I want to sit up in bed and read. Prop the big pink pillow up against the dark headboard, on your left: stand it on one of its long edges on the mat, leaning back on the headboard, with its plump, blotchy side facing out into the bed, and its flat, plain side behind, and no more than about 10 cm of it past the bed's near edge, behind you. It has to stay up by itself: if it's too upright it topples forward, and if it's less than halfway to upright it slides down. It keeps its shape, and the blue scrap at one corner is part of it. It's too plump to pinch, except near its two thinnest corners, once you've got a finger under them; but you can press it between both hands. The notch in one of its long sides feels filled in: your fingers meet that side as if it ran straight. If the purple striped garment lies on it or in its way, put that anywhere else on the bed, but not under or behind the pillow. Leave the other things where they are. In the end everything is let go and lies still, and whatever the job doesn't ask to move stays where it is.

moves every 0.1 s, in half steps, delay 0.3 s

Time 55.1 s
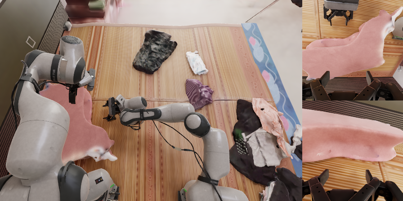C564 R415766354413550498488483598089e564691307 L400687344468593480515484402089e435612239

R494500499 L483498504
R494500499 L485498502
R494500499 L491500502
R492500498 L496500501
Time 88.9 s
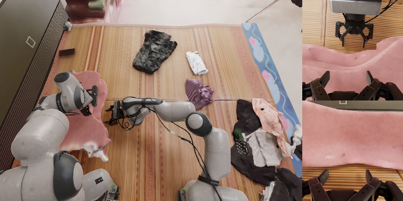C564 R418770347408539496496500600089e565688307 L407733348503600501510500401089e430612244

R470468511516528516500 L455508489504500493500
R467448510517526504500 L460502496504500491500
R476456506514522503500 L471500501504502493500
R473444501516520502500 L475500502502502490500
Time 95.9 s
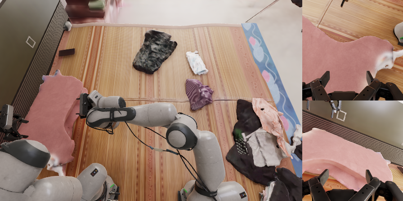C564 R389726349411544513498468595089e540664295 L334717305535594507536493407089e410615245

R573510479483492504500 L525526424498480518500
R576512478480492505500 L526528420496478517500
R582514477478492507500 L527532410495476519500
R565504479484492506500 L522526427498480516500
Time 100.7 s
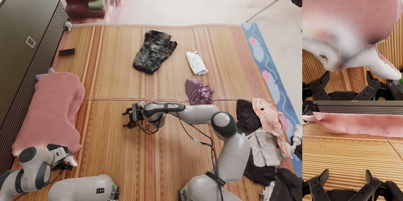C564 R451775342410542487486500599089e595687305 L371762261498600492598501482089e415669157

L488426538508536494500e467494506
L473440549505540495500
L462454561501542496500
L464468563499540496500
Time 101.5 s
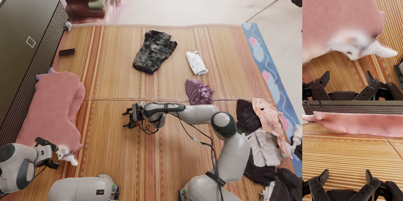C564 R451775342410542487486500599089e595687305 L360743268494600499591505458089e409670158

L428506581493540502500
L425506584495540505500
L425508584497540505500
L425508584497540503500e424454580
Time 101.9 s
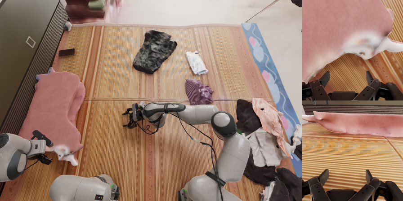C564 R451775342410542487486500599089e595687305 L350741275493600496582504443089e395665165

L427508585497540503500e430456581
L426508582497540505500
L424508582496540507500
L425508584496540507500
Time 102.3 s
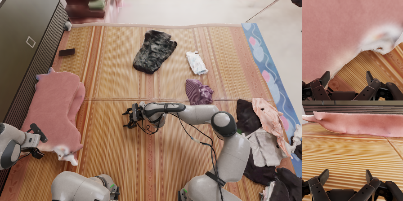C564 R451775342410542487486500599089e595687305 L338740284489599494572504430089e384660175

L425508586497540505500
L427508587497540505500e446478585
L426510589497540505500e450480586
L425508586495540505500
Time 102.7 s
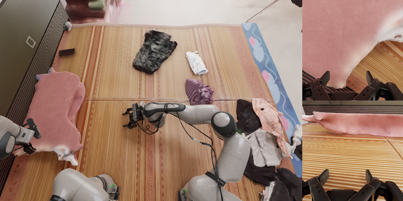C564 R451775342410542487486501599089e595687305 L326739292483598493559504420089e376656184

L423508586494540507500
L423506586496540507500
L424508588496540507500
L424510588496540507500
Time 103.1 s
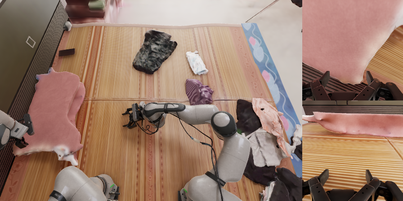C564 R451775342410542487486501599089e595687305 L314738301480598493545503411089e369655194

L429510585496538507500e464502578
L449512572497530505500e474500564
L459510566499528504500
Re494492500 L465510559499526504500
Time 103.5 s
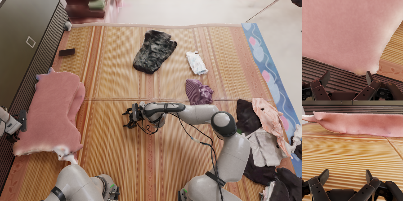C564 R451775342410542487486501599089e595687305 L301737309475597494530502405089e364655202

Re494492500 L466510555499524504500
L470512552499522504500
L479512552499520504500
L485514552501520504500
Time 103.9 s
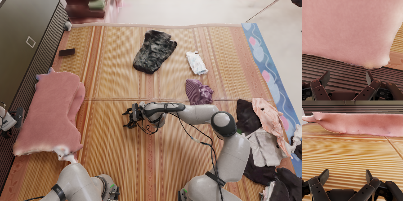C564 R451775342410542487487502599089e595687305 L294736314473596495521501402089e361656209

L487514550501518502500
L490516547501518502500
L490516547501516502500
L490516547501516502500
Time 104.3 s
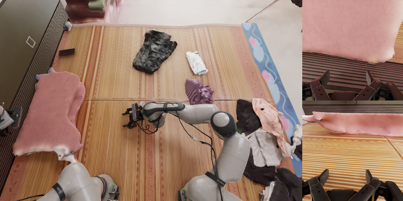C564 R451775342410543487486501599089e594686305 L290736317471595495515499401089e359656212

L495518544502514500500
L500518541502512500500
L504518540502512500500
L507518539502512500500
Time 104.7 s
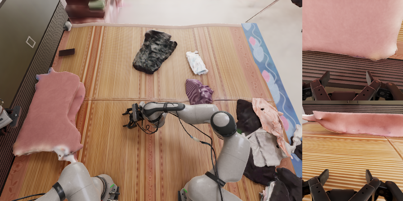C564 R451775342410543487486500599089e594686305 L287735318470595495512499401089e359657213

L507518537504510499500
L508520535504510499500
L507518531502508499500
L505512522502506500500
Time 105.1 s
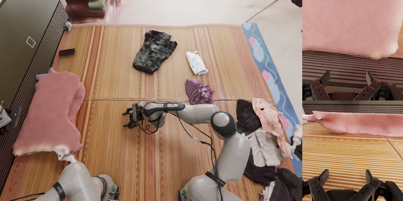C564 R451775342410543487486500599089e594686305 L286735319469595495511498401089e358657215

L503506513
L501502504
hold
hold
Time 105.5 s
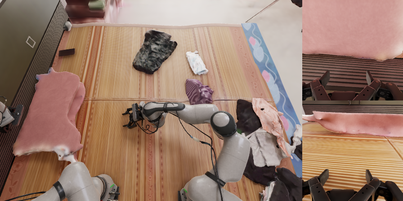C564 R451775342410543487486500599089e594686305 L287738323469595497507499400089e358657216

hold
hold
hold
hold
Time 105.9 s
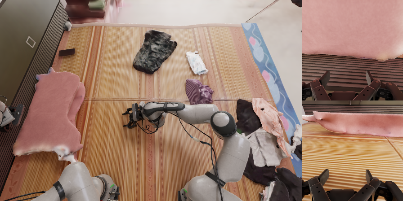C564 R451775342410542487486500599089e594686305 L287738324469595498507500400089e357658217

hold
L504498501
L504498501
L487518486
L470538472500504500500
L455556458
L462552464
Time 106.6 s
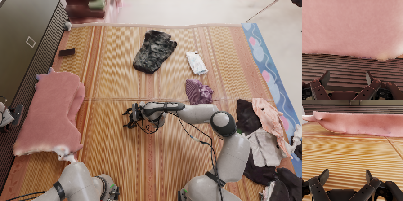C564 R451775342410542487486501599089e594686305 L287738323469595498507500400089e357658216

L461558467501504496500
L458560471
L460552478
L470554486
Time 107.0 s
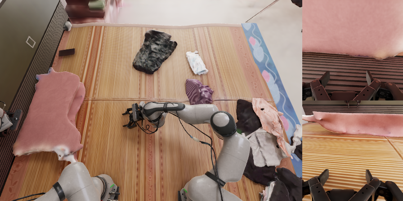C564 R451775342410542487486501599089e594686305 L282744318469595498505500400089e357661213

L483554496
L487556501
L488560505
L492558508
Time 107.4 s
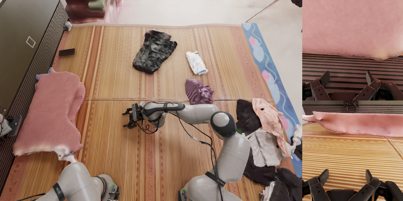C564 R451775342410542487486501599089e594686305 L277754314470595499504500400089e355666212

L493556511
L506540518
L516524525
L524514545e492490539
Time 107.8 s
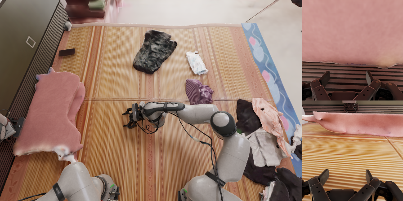C564 R451775342410542487486501599089e594686305 L278761313470595499502500400089e354669212

L528512561e489492553
L525512582
L519510596497496495500
L511510604498494493500
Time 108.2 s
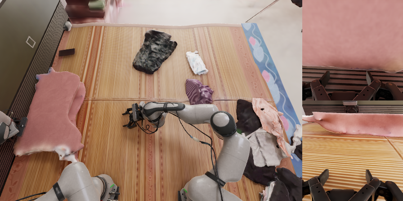C564 R451775342410542487486501599089e594686305 L279764317469595500502501400089e353671215

L509510603498492491500
L523512590497490489500
R500500498 L534514577495490486500
R503502495500502500500 L562516550496492483500
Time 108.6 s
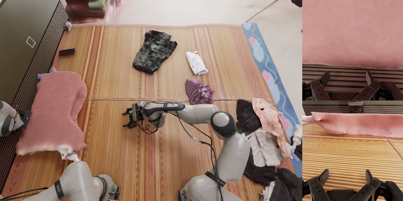C564 R451775342410542487486501599089e594686305 L280764330468595501501502400089e351672223

R504504493500504502500 L585516530497492479500
R507506489 L599514515495494478500
R509508488 L608512506496492476500e504484501
R510508486500506500500 L615510502496492476500
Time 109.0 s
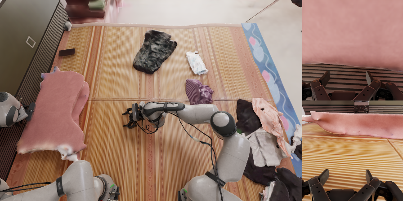C564 R451775342410542487486501599089e594686305 L284764341471596501502502400089e349674232

R510506486500508500500 L616508498496492476500
R510506486500508500500 L617506494495494478500
R510504486501506502500 L615502492495494480500
R512504486501506502500 L614502489495494480500
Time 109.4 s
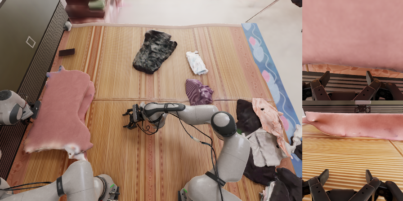C564 R451776341410542488487501599089e596688305 L295766345479598502502502400089e350674233

R512504486501506502500 L614502487493494480500
R509502490 L588500485492494484500
R507502489 L584500484494494484500
R507500489 L578500484493494486500
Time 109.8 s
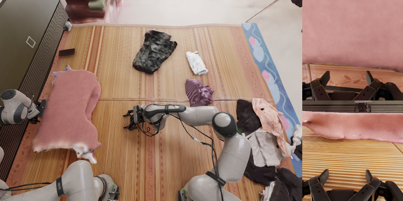C564 R452777339409541490489501599089e597689304 L308767346486599503502503400089e350673232

R506500491500506500500 L578500484494494484500e505482497
R506500491 L566500484493494486500
R506500491 L560500484493494488500
R506500491e507498498 L553498484492494490500
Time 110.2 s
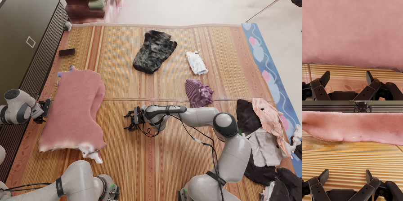C564 R453778338409541490490501600089e599691304 L317767347491600503502503400089e350673231

R506500493 L551496486492494490500
R507500496 L551496486492494492500
R507500496 L549496485492494492500
R507500496 L549496485492494492500
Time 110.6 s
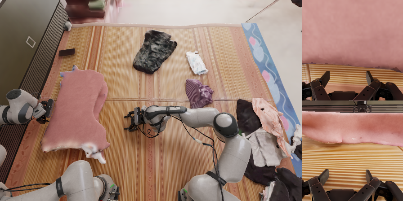C564 R453778338409540491491502600089e599692304 L322768347495600503502503400089e350673230

R506500493 L549496485492494492500
R506500493 L543496484492494492500
R503500495 L537496483492494492500
L533496482491494494500
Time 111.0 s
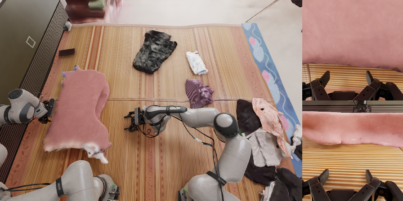C564 R453778337409540492492502600089e599692304 L325768348497600503502503400089e350673231

L529496483493494494500
L529496483493494494500
L527496482493494494500
L523496483493494496500
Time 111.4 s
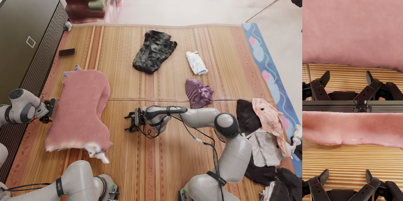C564 R454778337409541493492501600089e600692303 L327768348498600503502503400089e350673230

L514494487494496499500
L504496493
L499496496
L496498499
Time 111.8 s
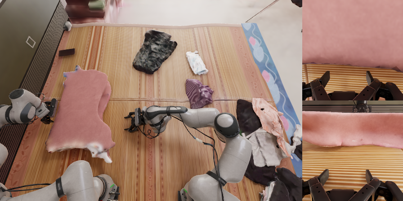C564 R454778337409541493493501600089e600692303 L330768346501600501504501400089e350672230

L496498501
L496500501
L495500503
L495500503
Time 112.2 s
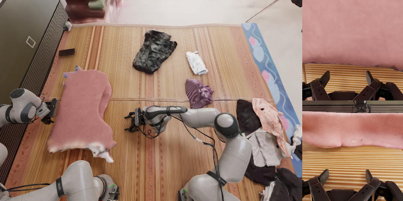C564 R454778337409541493493501600089e600692303 L331767345500600500505500400089e350671230

L495500503
L495500503
L495500503
L495500503
R473502508 L483476502
R447504514501498502500 L471450501
R419508521 L482426500500498500500
R398512528500496502500 L494412499500496502500
R409516527 L501428496
R411516527 L530458497498486501500
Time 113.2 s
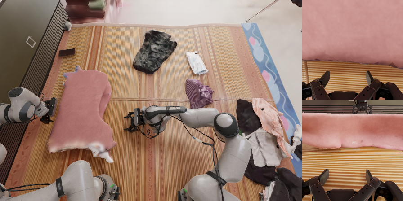C564 R452778337409540492492501600089e598692304 L330764346501600500506500400089e351670230

R415516528495498503500 L558486500498474501500
R432514526493498502500 L562502499498472500500
R451514521493498502500 L546506499498438500500e515464506
R473514516493500502500 L521504499500404500500e518456509
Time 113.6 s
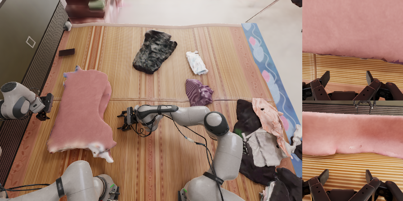C564 R438778339409540491490498599089e586694307 L333753347500600501512501401089e352665230

R487514511491500502500 L500502498500376502500
R492514506492500500500e483500502 L490502500501364504500
R493514504492500500500e483498502 L490504500501358504500
R493514502 L491504502501356504500
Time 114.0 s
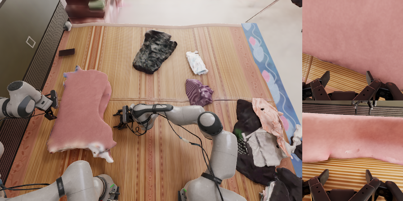C564 R433778341409540491489498599089e581695308 L340753347502600499542498409089e353662231

R495514503 L493506502501356504500e535436525
R498512501 L493506504501354504500e538434528
R498508500 L489506501499354506500
L487502501499354506500
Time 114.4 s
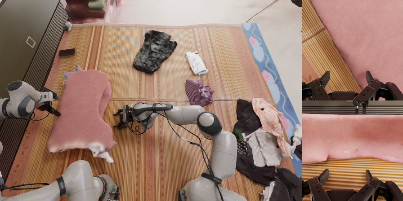C564 R432779342408539490490501599089e580695308 L340753347503600499595497469089e357655233

L487502501500354506500
L487502501500354506500
R504500499e496484501 L489504501500354506500
R504498499e494482500 L489506501501354504500e549440533
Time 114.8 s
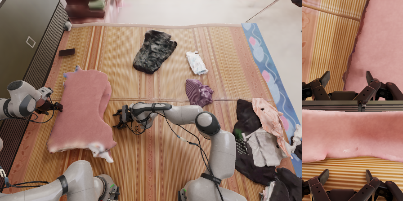C564 R432780342408539490490502599089e578695308 L340753347503600499594498533089e360649236

R504498499 L489504503503354505500e553442536
L487504501502354507500
L488522499500398508500
L490542500502442507500
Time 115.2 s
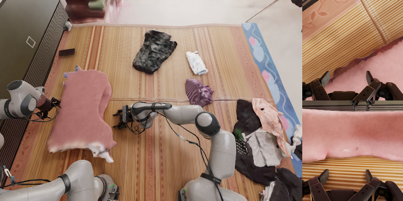C564 R432780342408538490490502599089e578695308 L340753347503600499546500589089e365643239

R501502496 L496560501503472505500
L497570503505486503500
R492498498499500504500 L493568504505492503500
R482492498499500506500 L487562509505496503500
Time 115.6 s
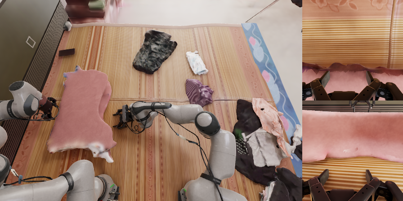C564 R432780342409539490489501599089e578693308 L340756347501600498499502600089e369638244

R462484497497500514500e484522500 L484560506
R442476500495502519500 L480564505
R423470503496504526500 L480570505
R410470506497504530500 L481574503
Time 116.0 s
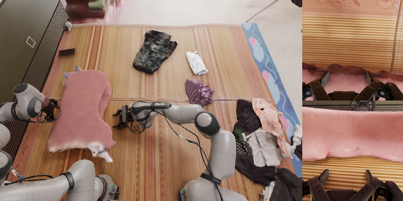C564 R431780341408538488488502599089e576693308 L339761347500600498494502600089e369639246

R402474506496506532500 L486574505507500498500
R397480507494506532500 L492572506508500494500
R401480510495508528500e435566488 L498568508506500491500
R406478514496508524500e431548487 L504564509507500489500
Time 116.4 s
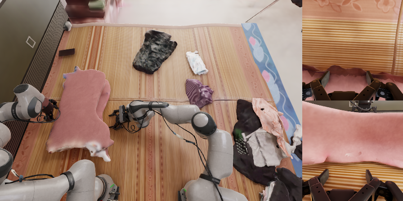C564 R422776339406530486486502599089e572697308 L336762346497600497494503600089e369639247

R421448517498508518500 L504560509507502489500
R434424518499506514500 L503558511507502487500
R454424517499506512500 L506558510507502489500
R465422516500506510500 L505556512507502487500
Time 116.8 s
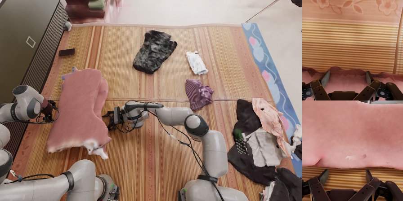C564 R411776338404523487487503599089e565702307 L334764346498600497493502600089e368641247

R472428512499506506500e485464500 L507554512506502485500
R473434508499506504500e482460500 L507552512506504485500
R478448507 L509548513506502485500
R480454505 L514546510506502485500
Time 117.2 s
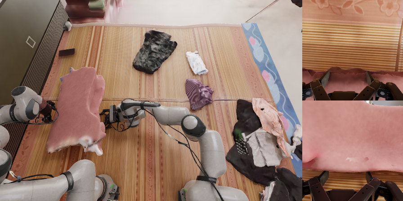C564 R405768339403519488489503599089e560701306 L332765345499600498493502600089e366642247

R482464506 L516542508505502487500
R484470504500502498500e482468498 L521538507503502486500
R486472505e482468498 L521536505503502486500
R484472504501502496500 L523534506504500484500
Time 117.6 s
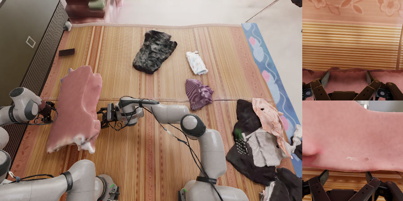C564 R402761340402518490490503599089e558696306 L331768346502600499494501600089e364645246

R484468504 L524534504504500484500
R482466506501502496500 L524534504504500484500
R486472505 L524532504504500484500
R488480505 L523530506503500486500
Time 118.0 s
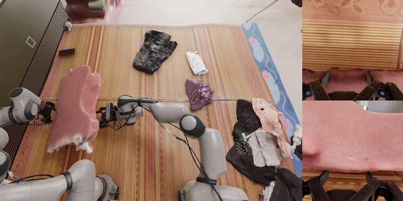C564 R401759340402520490491503600089e557692306 L331768345503600499494501600089e364645246

R492486506 L523528508503500486500
R495488505 L523528508503502488500
R495490505 L523528508503502488500
R495490505 L523526508503500488500
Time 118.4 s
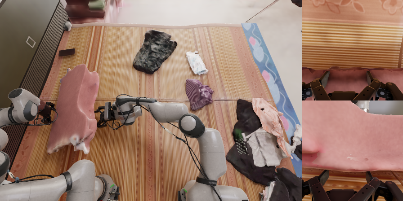C564 R400757340403521490490501600089e555690306 L331769345504600499494501600089e363646246

R495490505 L523524508504500491500
R495492505 L523524508504500491500
R495492505 L523524508504500491500
R497494505 L523524508504500491500
